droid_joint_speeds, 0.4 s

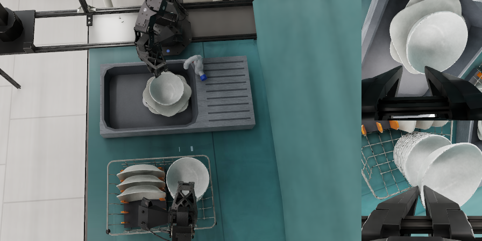R joints -5 -39 36 -2 68 -88, 34 -220 243, 7 42 -91, 10 90 42, 3. L joints -24 -32 53 15 56 -150, -50 248 127, 11 -30 -95, 48 -82 31, 33. Camera 14 -285 1275, 2 29 -96, 100 -6 0

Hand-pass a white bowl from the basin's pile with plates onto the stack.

[-0.01, -0.01, 0.00, 0.00, 0.01, -0.01, 1.00, 0.01, 0.01, -0.01, 0.00, 0.01, 0.01, 0.45]
